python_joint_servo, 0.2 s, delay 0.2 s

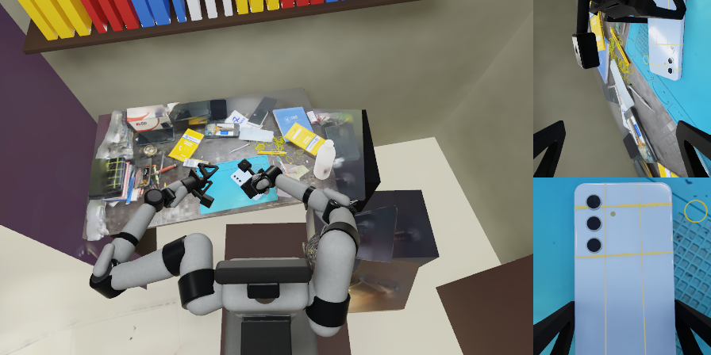R joints -39 12 -61 -77 54 48 13, 477 62 19, 33 34 -88, 70 -72 -2, 75. L joints 7 76 -3 -120 -42 -32 -6, 454 206 153, 59 -67 -45, -22 39 -89, 88. Camera -117 -20 1213, 47 2 -88, -1 -100 -2
right.servo_j([-0.673, 0.210, -1.069, -1.351, 0.944, 0.833, 0.221])
right.gripper.move(0.075)
left.servo_j([0.124, 1.318, -0.046, -2.087, -0.727, -0.553, -0.102])
left.gripper.move(0.088)

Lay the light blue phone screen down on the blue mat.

right.servo_j([-0.671, 0.205, -1.069, -1.336, 0.928, 0.821, 0.223])
right.gripper.move(0.035)
left.servo_j([0.124, 1.319, -0.045, -2.088, -0.726, -0.552, -0.103])
left.gripper.move(0.090)
